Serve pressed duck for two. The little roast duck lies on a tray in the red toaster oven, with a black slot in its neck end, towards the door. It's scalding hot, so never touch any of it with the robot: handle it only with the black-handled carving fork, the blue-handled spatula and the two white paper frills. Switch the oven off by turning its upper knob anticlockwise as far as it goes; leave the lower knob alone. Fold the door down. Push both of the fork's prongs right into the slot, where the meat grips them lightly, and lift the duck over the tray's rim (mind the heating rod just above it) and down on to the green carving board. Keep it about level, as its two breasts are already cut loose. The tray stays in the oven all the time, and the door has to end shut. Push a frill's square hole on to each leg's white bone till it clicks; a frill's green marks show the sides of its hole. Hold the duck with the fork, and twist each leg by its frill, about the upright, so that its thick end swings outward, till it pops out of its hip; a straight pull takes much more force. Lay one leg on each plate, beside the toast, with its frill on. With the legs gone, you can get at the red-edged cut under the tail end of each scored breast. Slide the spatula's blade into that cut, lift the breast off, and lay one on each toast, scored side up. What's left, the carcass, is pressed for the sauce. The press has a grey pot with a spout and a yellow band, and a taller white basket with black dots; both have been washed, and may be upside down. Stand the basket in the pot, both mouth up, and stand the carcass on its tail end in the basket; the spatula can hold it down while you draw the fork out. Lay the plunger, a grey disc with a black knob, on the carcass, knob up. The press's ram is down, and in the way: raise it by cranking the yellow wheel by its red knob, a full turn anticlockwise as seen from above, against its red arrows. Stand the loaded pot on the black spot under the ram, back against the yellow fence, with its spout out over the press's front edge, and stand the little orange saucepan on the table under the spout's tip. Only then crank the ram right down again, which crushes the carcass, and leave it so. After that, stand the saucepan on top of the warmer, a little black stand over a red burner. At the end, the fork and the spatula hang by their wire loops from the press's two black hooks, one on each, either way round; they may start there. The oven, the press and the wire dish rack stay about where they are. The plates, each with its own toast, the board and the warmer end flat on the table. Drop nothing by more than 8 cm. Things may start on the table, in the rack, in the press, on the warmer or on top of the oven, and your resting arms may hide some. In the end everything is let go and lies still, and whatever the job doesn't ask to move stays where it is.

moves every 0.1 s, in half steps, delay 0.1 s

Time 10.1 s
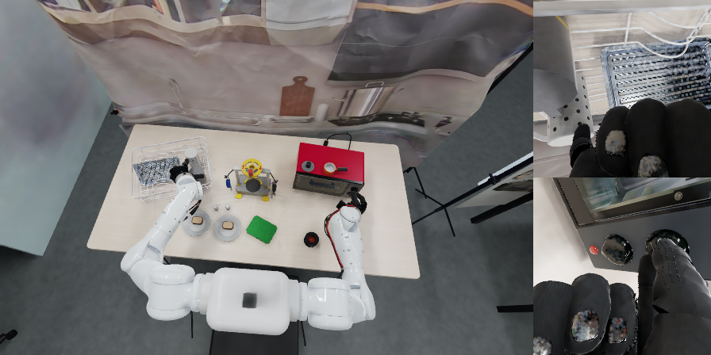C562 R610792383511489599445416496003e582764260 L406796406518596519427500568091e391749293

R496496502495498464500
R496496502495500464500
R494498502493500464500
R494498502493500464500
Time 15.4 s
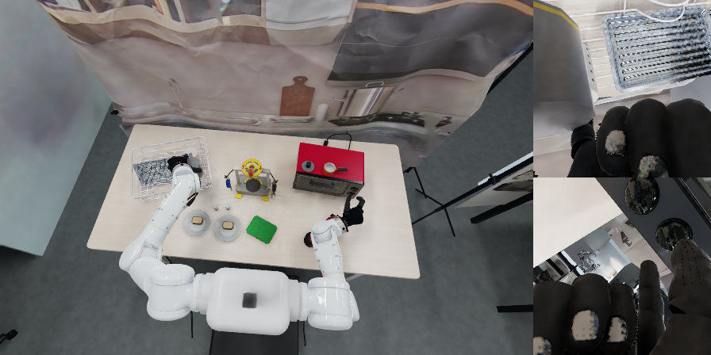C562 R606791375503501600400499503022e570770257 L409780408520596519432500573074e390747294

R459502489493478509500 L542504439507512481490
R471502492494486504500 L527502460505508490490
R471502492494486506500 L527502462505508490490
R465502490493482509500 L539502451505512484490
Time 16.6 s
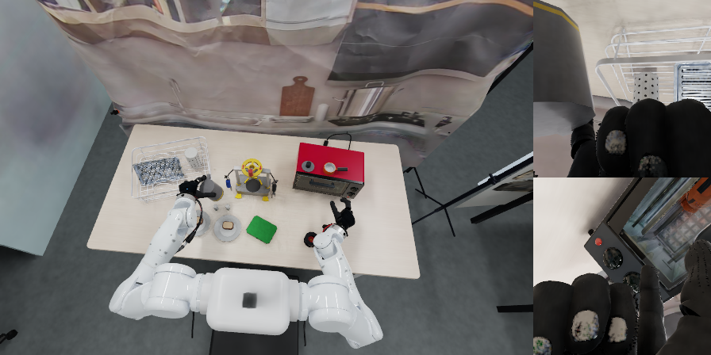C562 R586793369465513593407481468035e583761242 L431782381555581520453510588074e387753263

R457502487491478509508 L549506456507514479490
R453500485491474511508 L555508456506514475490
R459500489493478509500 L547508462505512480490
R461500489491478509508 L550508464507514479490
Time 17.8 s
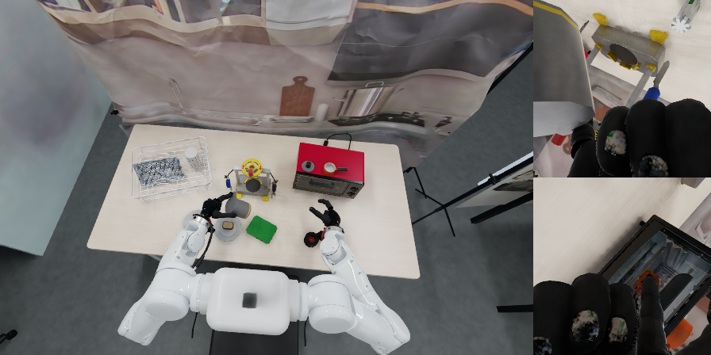C562 R558795362421517559441453434063e598747240 L465785360591542505490509599074e398757246

R463498493493480509508e507496508 L550510492505512480490
R449504486489474511507 L564508495506516473490
R465498492494482506500 L550510496503512482490
R465500492493480509508 L548508501505512482490
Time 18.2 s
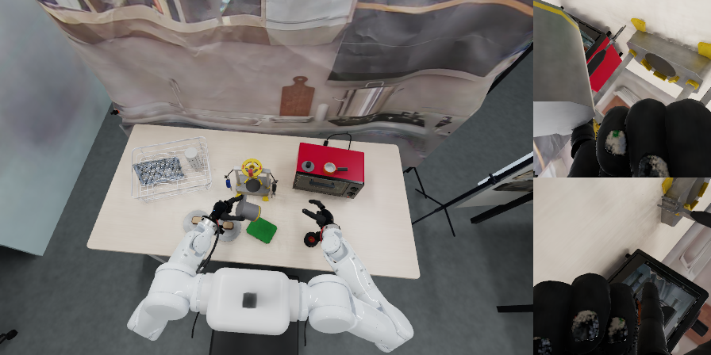C562 R549795359412515544456445429070e600745242 L476787358596528497502505600074e402761249

R451504490489472511508 L564506501508516473490
R469506494492482507500 L552508502505512480490
R467506492491480509507 L520506503499504492490
R451508486487472513507 L504500502
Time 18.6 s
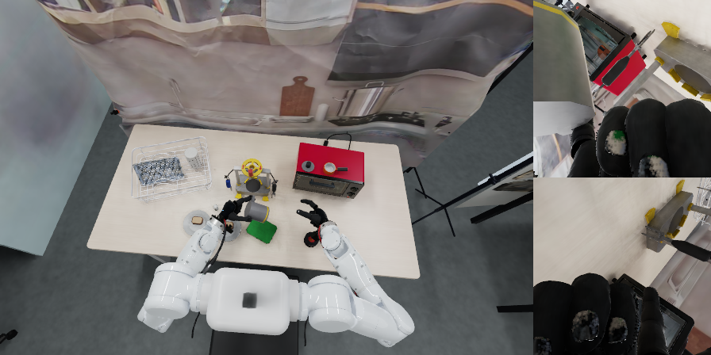C562 R540795357405510528471438427080e601745246 L485788359598516489511501599074e407765254

R445506488487468513507
R445506488487468513500
R445506490487468513500
R443506490487468513500
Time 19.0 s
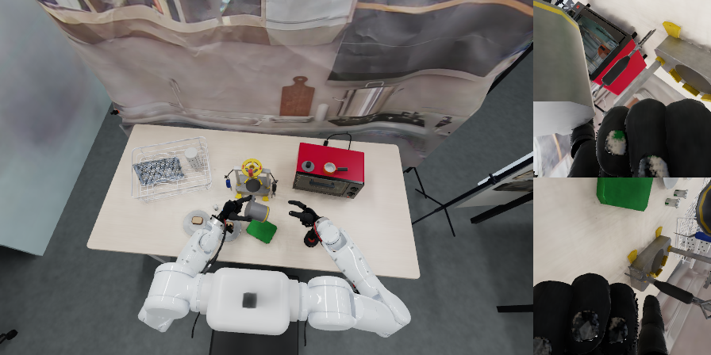C562 R528796353400502505495429430087e600747252 L485788359598515489511501599074e408765255

R468504496492482507500
R474504498494486506500
R468506494491482509500
R466506494491480509500
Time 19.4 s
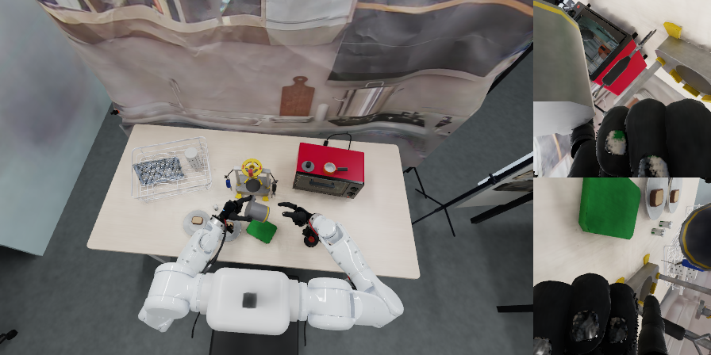C562 R520796351401495488511425435088e598750258 L485788359598515489511501599074e408765255

R484504499496490504500
R488506501496492502500
R484506497494490502500
R484504499496490504500
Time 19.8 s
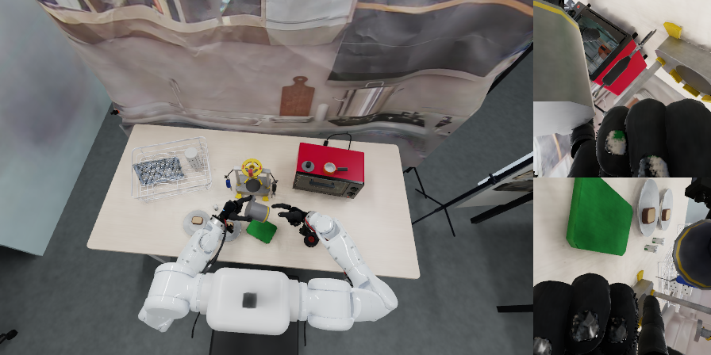C562 R515797350402491480519423439088e596752263 L485788359598515489511501599074e408765255

R488504499496492504500
R490506499496494502500
R488504499496494502500
R488504499496494502500
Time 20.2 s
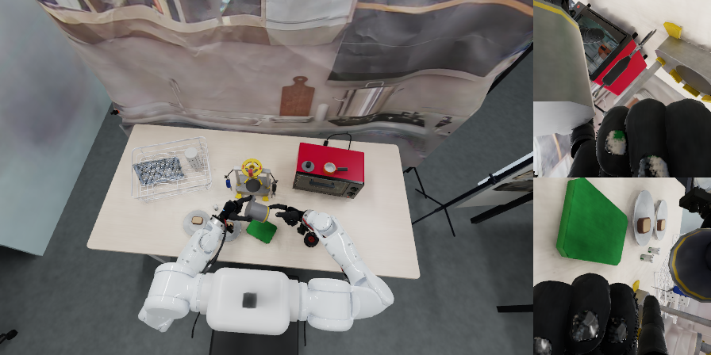C562 R511797349404488474526422443088e594754266 L485788359598515489511501599074e408765255

R492504501498494502500
R498504500
R502504502
R502504502
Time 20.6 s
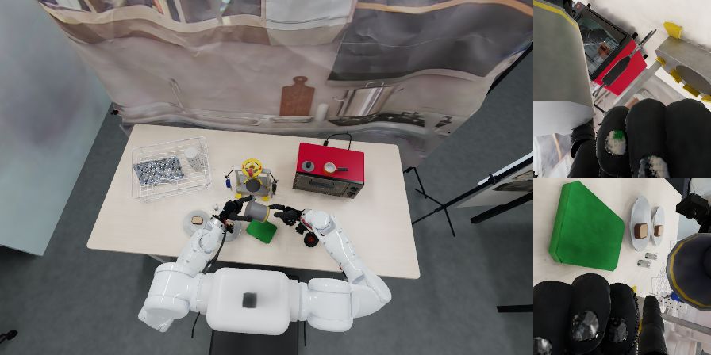C562 R509797349405486471529422444088e593755268 L485788359598515489511501599074e408765255

R502504502
R502504502
hold
hold
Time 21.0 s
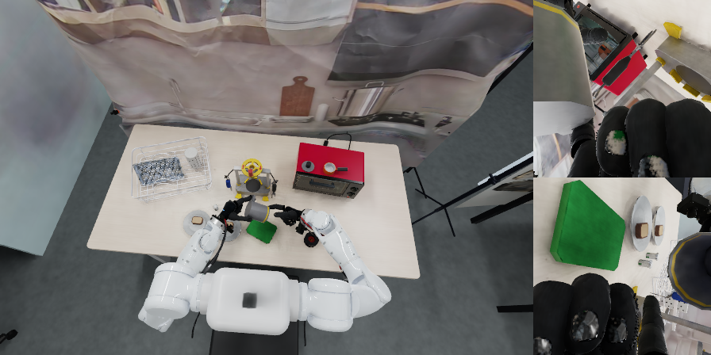C562 R510797349405486471529422444088e592755268 L485788359598515489511501599074e408765255

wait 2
R484490499496500500500
R470484500494498502500
R464478499494496504500
R470482496
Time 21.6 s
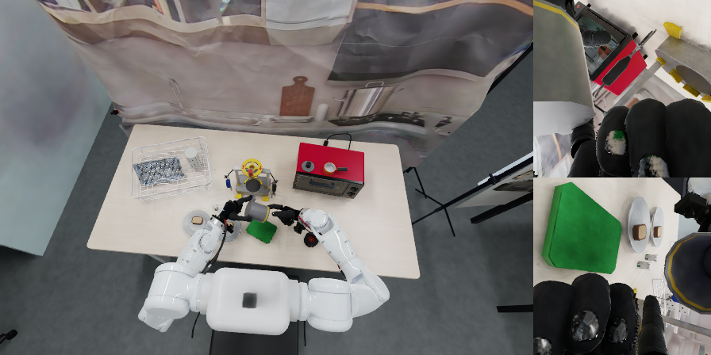C562 R507796349406485471529420447088e591756269 L485788359598515489511501599074e408765255

R474486496
R478488496
R482490497
R484492497
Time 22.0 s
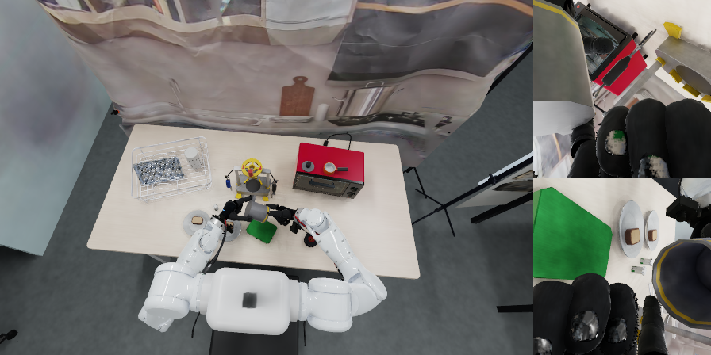C562 R502794348406484471530420449088e590757270 L485788359598515489511501599074e408765255

R484494495
R484494495
R486494495
R492494497498500500460
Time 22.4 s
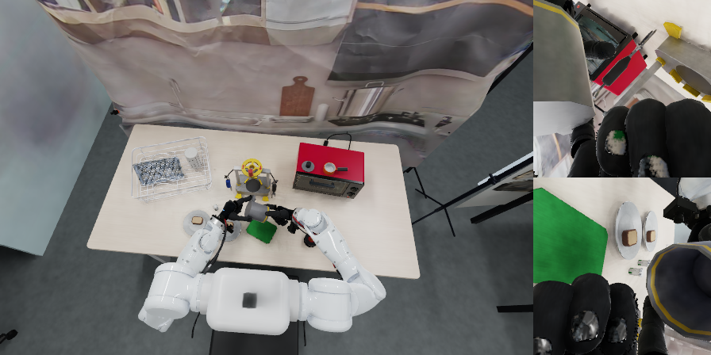C562 R500794348406484470530420448088e589757270 L485788359598515489511501599074e408765255

R496496496498500500460
R496496496500498502460 L500502502500500500460
R496494496502498502460 L498502502500500502460
R496494496500498502460 L498502500500500502460
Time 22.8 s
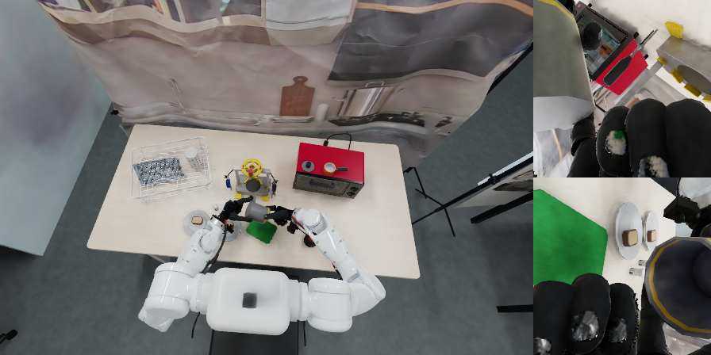C562 R500794348406484471529419449071e589757270 L486787359598514489511501599071e408765255

R496494496500498502460
R496494496
R496494496
R496494496
R496496496
R496496496
R496496496
R496496496
R496496496
R496496496
R496496496
R496496496 L498502500500500500521
R496496498 L498504500500500500521
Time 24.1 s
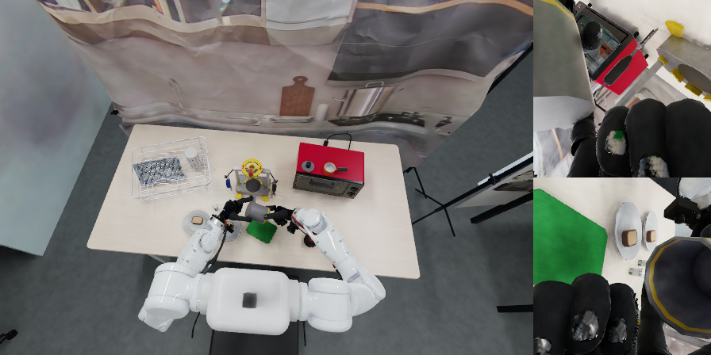C562 R499794348406484471530419449071e589757270 L486787359598515489511500599072e408765255

R496498498 L482498503500500500518
R502504502 L470488504
R506504504 L466486506
R506504504 L482490501
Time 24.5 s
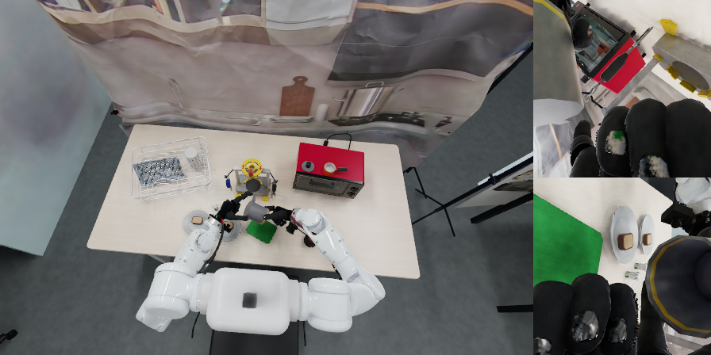C562 R498793347406482469532420449071e589758270 L482787359598515489511501599088e406764255

R506506506 L488492501
R506506506 L486492501
R506506506 L484492501
R506506506 L486492499
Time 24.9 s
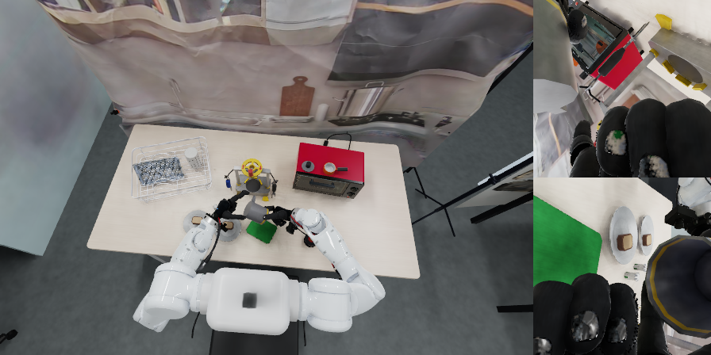C562 R498792347407482469532420449071e589758270 L479786360598515489511501599088e404763255

R506506506 L486492499
R506506506 L486490501
R506506506 L490492501
R504504504 L496494500
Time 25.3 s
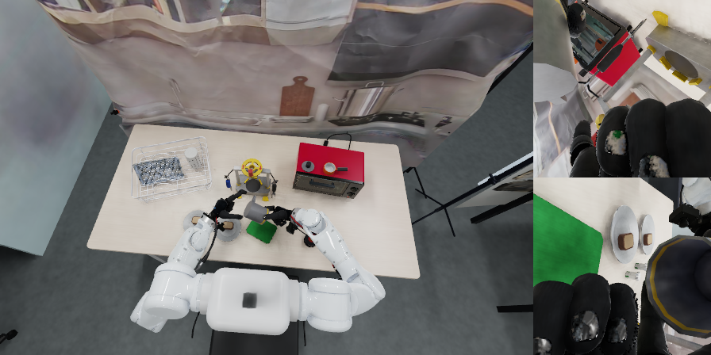C562 R498793347406483470531420449071e589758270 L476785360598515489511501599088e402763254

R504504504
R504504504
R504502504
R504502504
R504502502
R504504502
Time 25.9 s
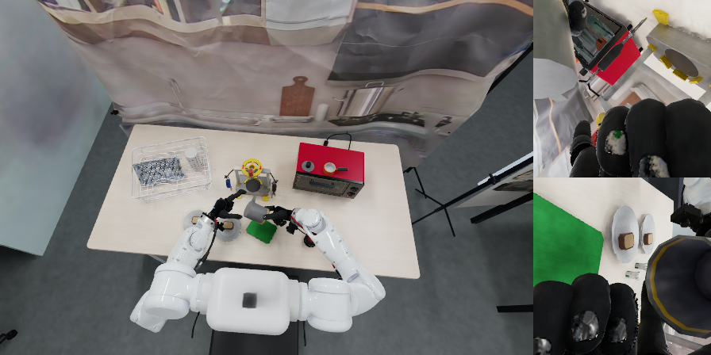C562 R498793347406483470531420449071e589757270 L475784360598515489511500599088e402762254

R502502504
R502502504
R502502504
R502502504
R502502504
R502502504
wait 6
R498500506508496493490 L479490520499494508500
R495502510517494485490 L459480537495488514500
R493498511519492485490 L449472546497486514500
R488496507519490485490 L449474548497486514500
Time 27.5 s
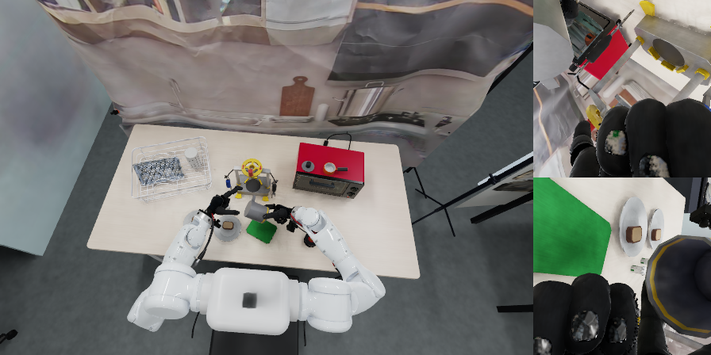C562 R499794349406492467526421444071e589757272 L470782365598521494506503600088e400761255

R491496509521490484490 L449478550495486516500
R489496509519490485490 L449478548497486516500
R488496507519488487490 L449478548497486516500
R488496507521488486490 L447482550495486516500
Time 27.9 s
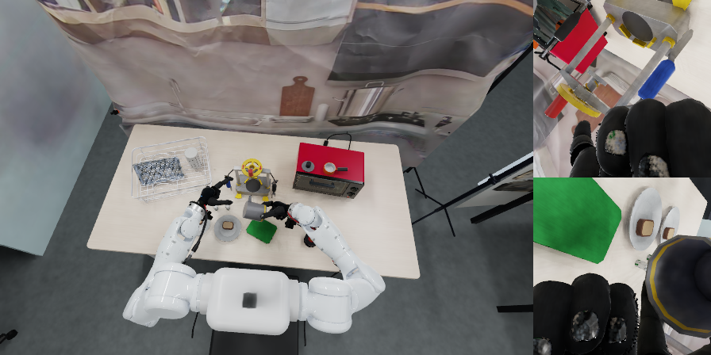C562 R498795352408508461521427435070e589756276 L460778374595532502495507600088e396759258

R488496507521488486490 L447484550497486516500
R488494507519488487490 L447488550497484516500
R486494507519488487490 L448492552495484518500
R486496507521488486490 L448492552495484518500
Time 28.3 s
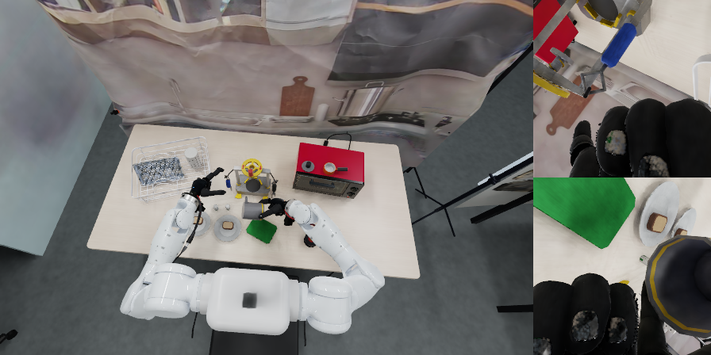C562 R497795354413524457518435426070e589754279 L449775384590543511484509598088e393758263

R486496507521488488490 L446496552495486516500
R488496507521488488490 L445500550495486516500
R488496507521488486490 L444502552495484518500
R488496505519488489490 L447506550495484516500
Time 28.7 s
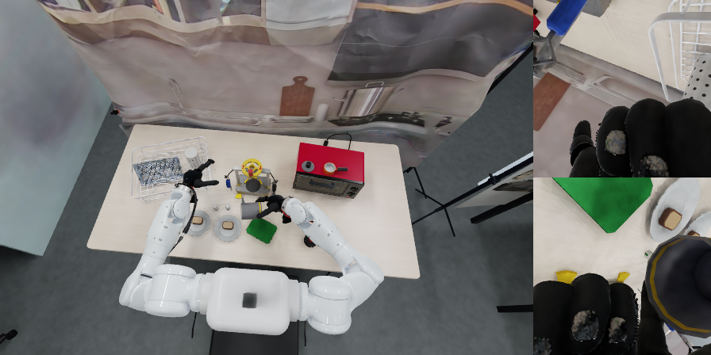C562 R496795357419540456517445418070e589753282 L438774394582554518473510596088e391756271

R486496505519486489490 L447508550495486516500
R488498505519486489490 L449512550495486516500
R488496507521486488490 L447514550495484516500
R488498507521488488490 L449518548493486517500
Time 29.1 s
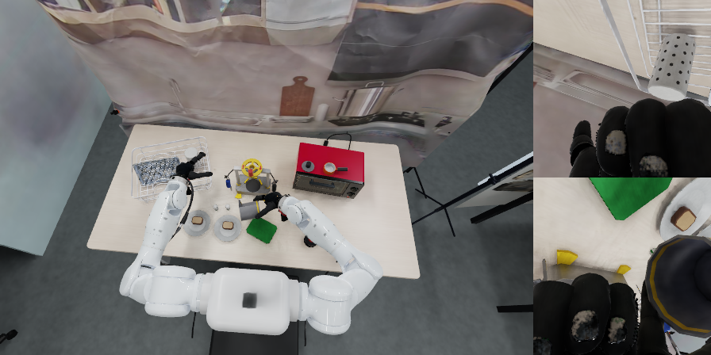C562 R494795359428553456520455413070e588752285 L428776404573564524461509592088e391754278

R486498505519488489490 L449518548493486517500
R486498503519486489490 L449518550495486516500
R488496505521484488490 L449522550495486516500
R488496505519486489490 L451526548493486517500
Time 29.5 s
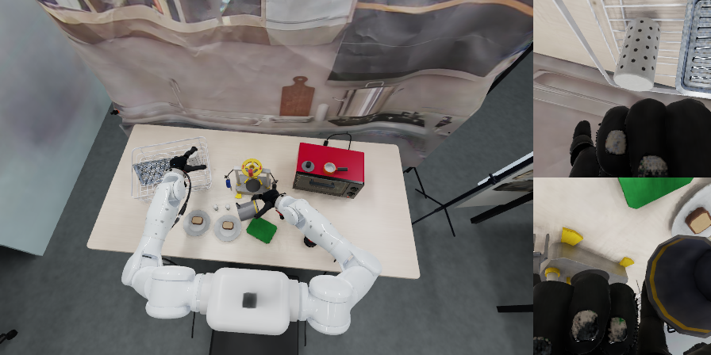C562 R493796362437566459524466409070e588751288 L417779414562573529452507587088e392753287

R488498505519486489490 L453528546493486515500
R488498505519486489490 L453530548495486514500
R488498505519486489490 L453532546495486516500
R488498505519484489490 L455532545495486516500
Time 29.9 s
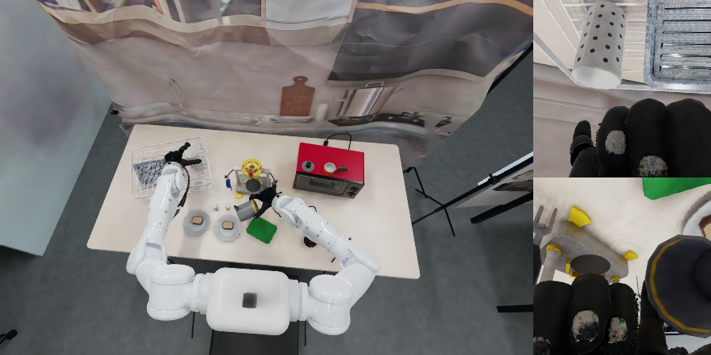C562 R492796364445575464528476407070e587750290 L408783423552580531444504583088e394751295

R488498505519484489490 L455534545495486514500
R490500507519486489490 L455534545495486514500
R491502509523484486490 L474522526497492508500
R491504511527480484490 L493508509
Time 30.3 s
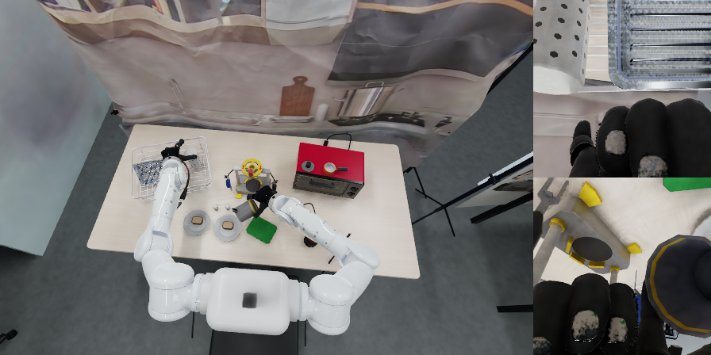C562 R490795366457586472537488408070e586749293 L398790432539586533435500576088e399748305

R489504513527478482490
R491504513527478480490
R491504513527478482490 L502504500
R491504513527478482490 L502504500
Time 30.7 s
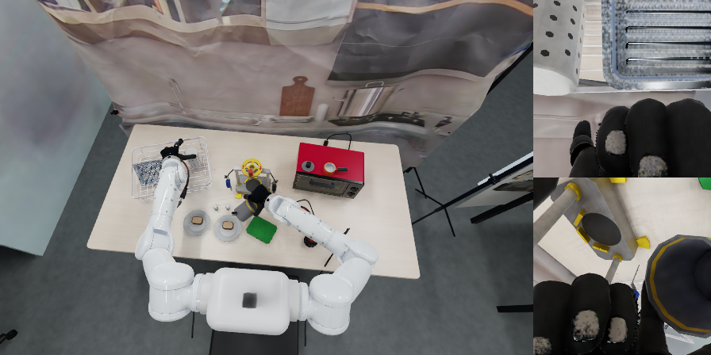C562 R489796369473595485551501414070e585747296 L397790433538586533435500576088e400748306

R491506513525478480490
R491504513525478480490
R493504513525478480490
R493506513525476480490
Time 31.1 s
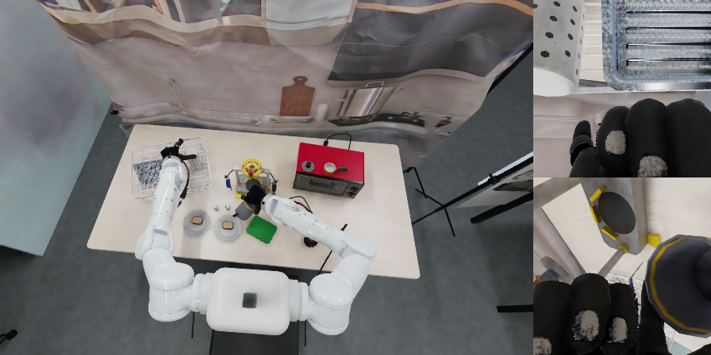C562 R487796373488599501564509424070e584746300 L397790433538586533435500576088e400748306

R491506513525476480490
R493506513525478480490
R493506513525478480490
R493506513524478478490
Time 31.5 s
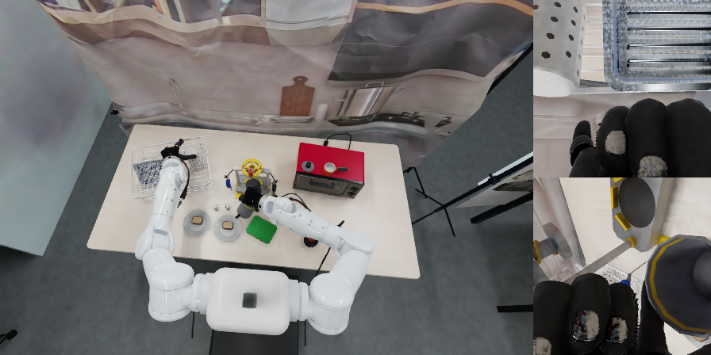C562 R485796376500598519577512438070e582743303 L397790433538586533435500576088e400748306

R493506513522476478490
R491504513522476478490
R495506516524478478490
R493506515522478478490
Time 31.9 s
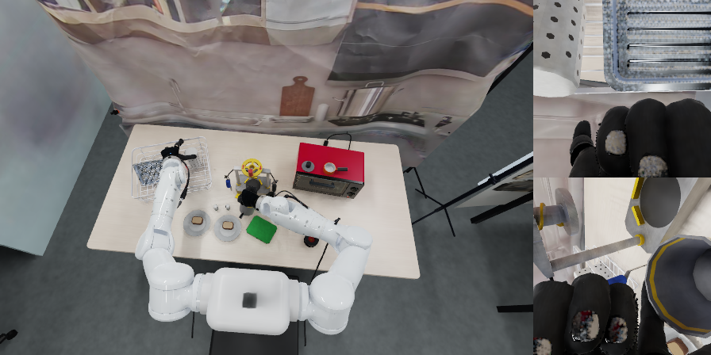C562 R484797379510592538588509454070e581740307 L397790433538586533435500576088e400748306

R495506512522478476490
R493504515522478476490
R497514508513486485490
R500522504505494492490
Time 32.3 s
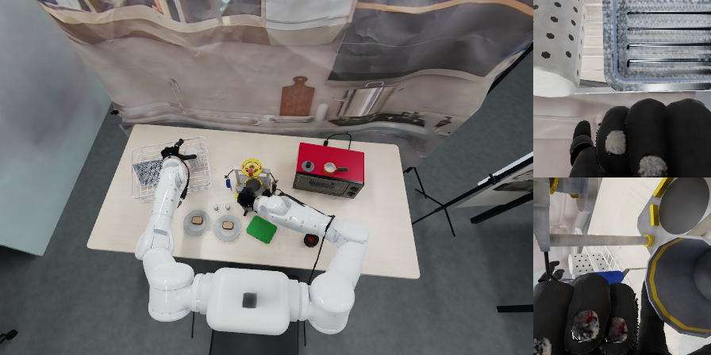C562 R482797382516583553595502468070e578738311 L397790433538586533435500576088e400748306

R502522500
R500518498502498498490
R500518498
R500520498500498498490
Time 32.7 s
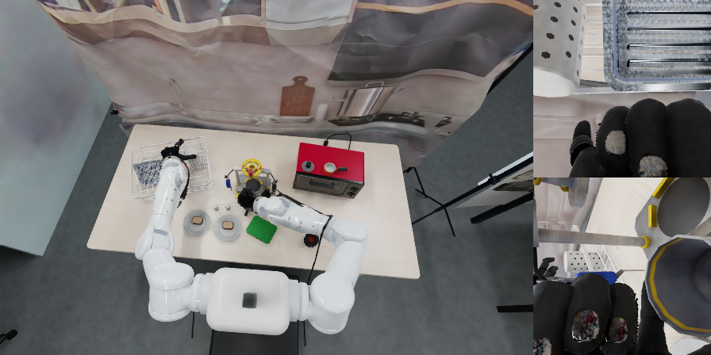C562 R482801383518581556596499471070e577738312 L397790433538586533435500576088e400748306

R500520498502498496490
R500514498
R500508498
R502504500
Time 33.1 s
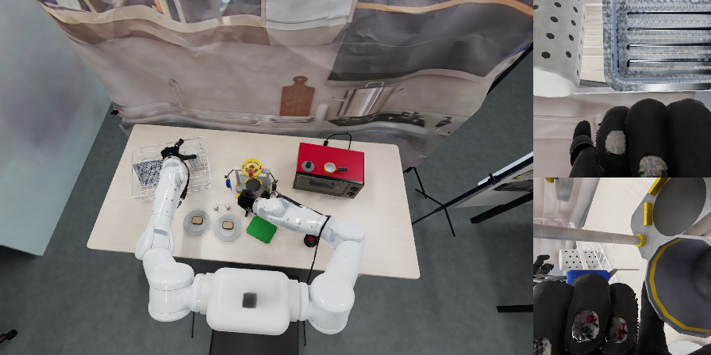C562 R482803383518580557596498472070e576739312 L397790433538586533435500576088e400748306

R502504500
R502504498
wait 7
R500506500
R500510502498500500490
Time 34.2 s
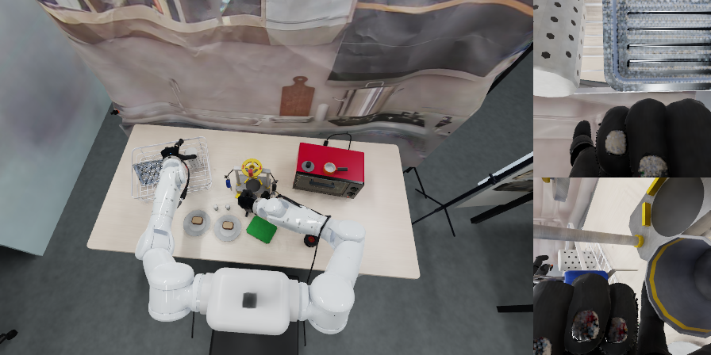C562 R482804382518580557596498472070e576739312 L397790433538586533435500576088e400748306

R500512502
R500512502
R498514500
R500512500498500500490
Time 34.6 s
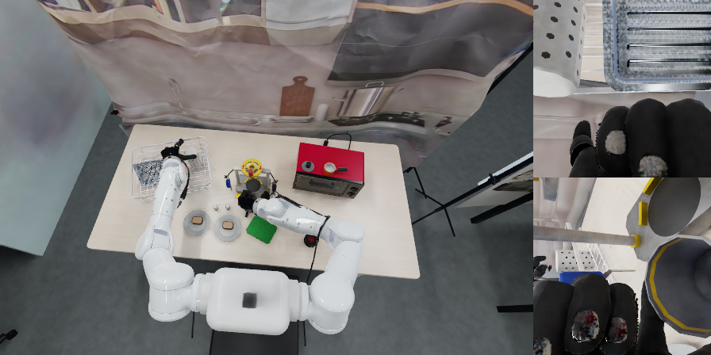C562 R482805383518580557596498472070e575739312 L397790433538586533435500576088e400748306

R500500500500500500490
R500500500
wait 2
L511526509500496500500
L522552520498492502500
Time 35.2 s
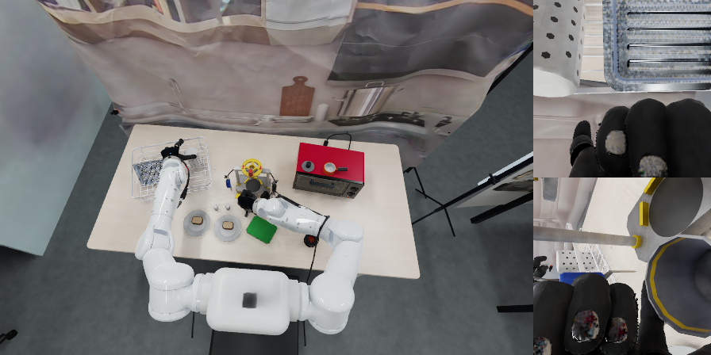C562 R482805383518580557596498472070e575740312 L397790433538586533435500576088e400748306

L519542513498494500500
R500500498500500500521 L511526509
R500500498500500500521 L505526512
R495484482500500500517 L506524506498498500460
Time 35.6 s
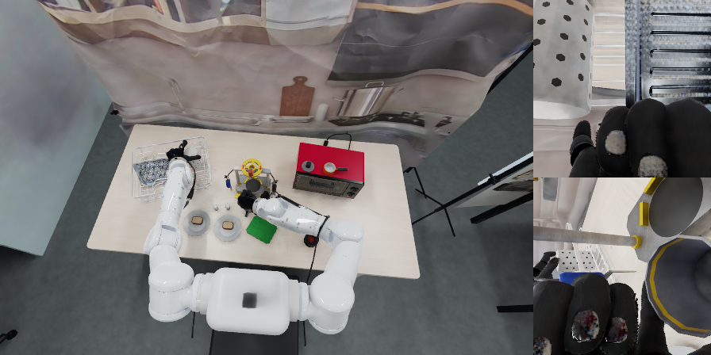C562 R482806383518580557596498472078e575739312 L401798437536586535432499573088e407748311

R490468467 L504516498496498500460
R483444465 L500490496496500498460
R486428471 L500474494496500498460
R491448487 L498450496500500500460
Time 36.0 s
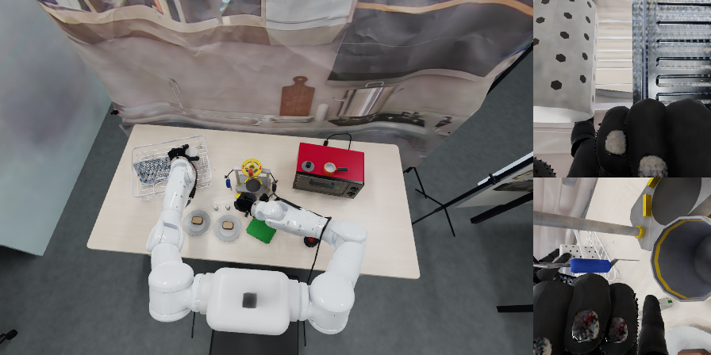C562 R480799377519580556596497471087e577739311 L402798437536587534432500573063e408748312

R494478496 L498432502502500502460
R500496500 L498432502
L498438502
L500446502
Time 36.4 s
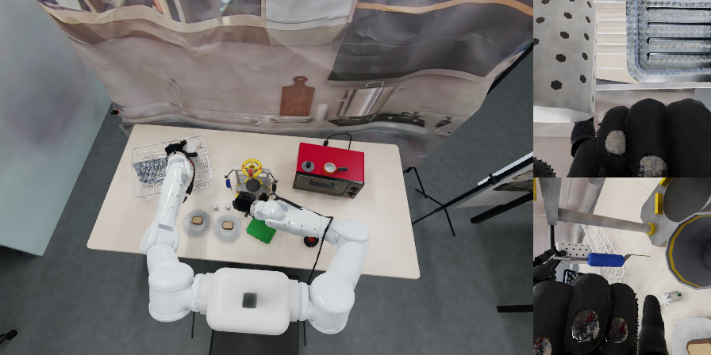C562 R480795376518580557596498472087e579737311 L401787436536587533432500573063e404747310

L498468502
L498474502
L498474500
L496470502
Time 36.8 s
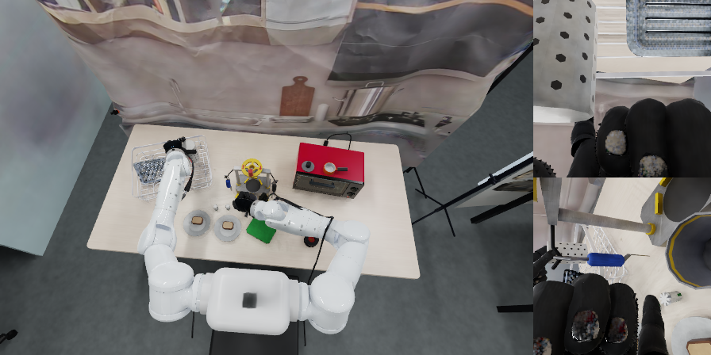C562 R480795376518580557596498472087e579737311 L402781437536587533432500573063e402745310

L496476500
L496478500
L498480500
L498480502
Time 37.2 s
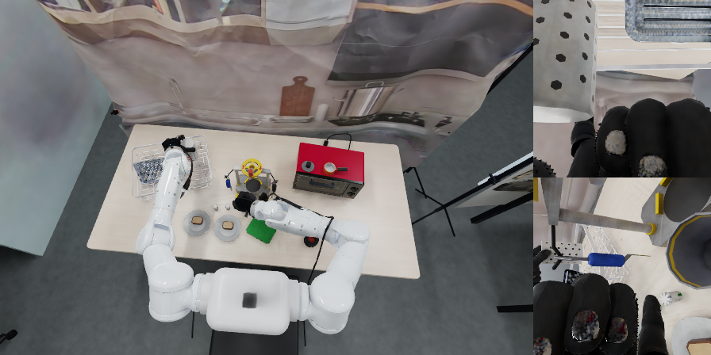C562 R480795376518580557596498472087e579737311 L402777437536587533432500573063e401744310

L496480500
L496484500
L496490500
L498494500
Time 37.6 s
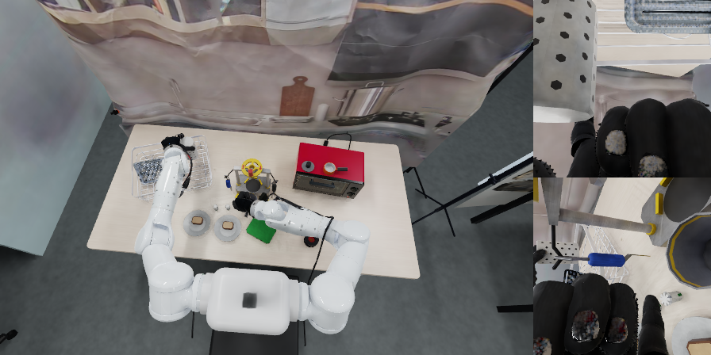C562 R480795376518580557596498472087e579737311 L402775437536587533432500573063e400744310

L498494500
L498496500
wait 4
R502486474499500508500 L489496491497502490490
R506474447499500516500 L479494482497506480490
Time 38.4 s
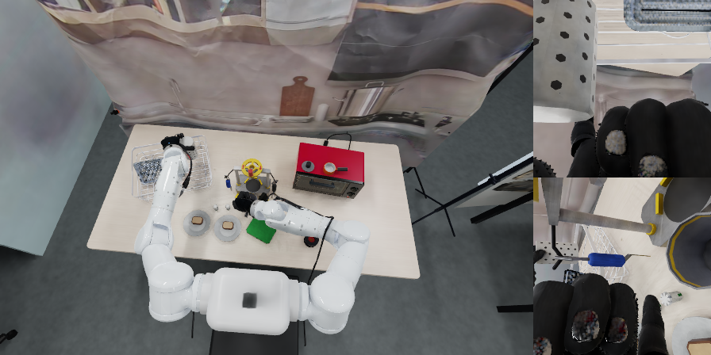C562 R480795376518580557596498472087e579737311 L401774437536587534432500573063e400744310

R507470431499500518500 L468492476496506476490
R502482452499500512500 L481496483497504484490
R501478454499500514500 L495494484497504486490
R506470445501500518500 L509494479496506478490
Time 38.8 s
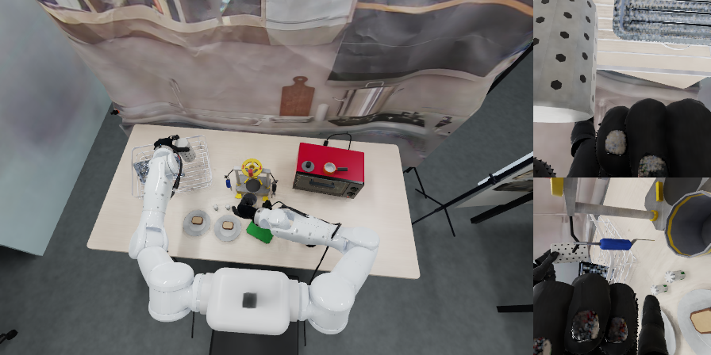C562 R481789366509582557595509471087e587737304 L397773433550582529436512576063e396743307

R509466433500500522500 L504494474496506476490
R505478456499500514500 L503496484497502486490
R507474459499500516500 L507496481497502484490
R511462453500500524500 L514494475496506476490
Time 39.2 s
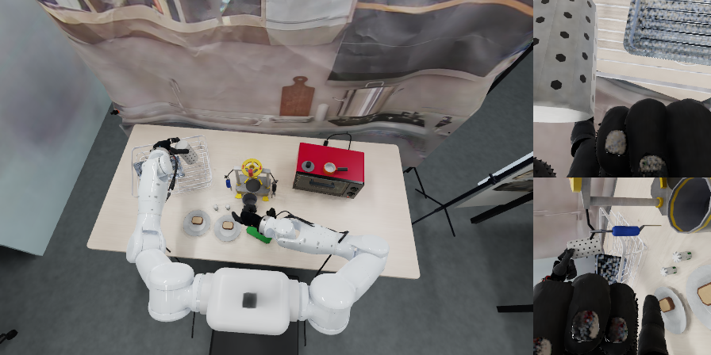C562 R483783356499582557593521470087e594737297 L399772429561575526441522577063e394744304

R514460445500500524500 L510494473496506476490
R514454449500500528500 L514492471494504474490
R515448453498500532500 L522490466494506470490
R514462467498500522500 L514492475496504478490
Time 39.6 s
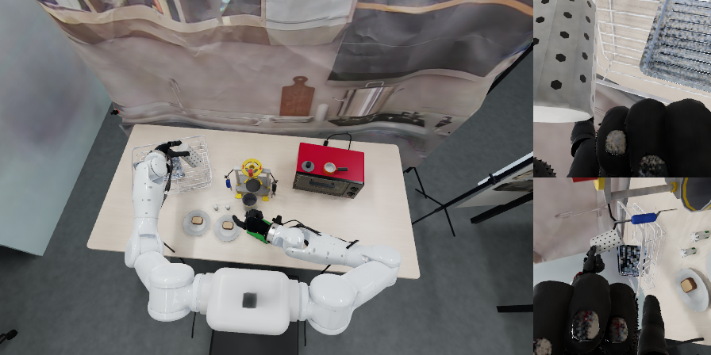C562 R486773347484580558587539470087e601735288 L403770423575563520449536578063e392745301

R516458477500500524500 L516492471494504476490
R521442482500500534500 L527490462494506466490
R515464489500500522500 L516494475496502478490
R514466503499502520500 L518496477494502478490
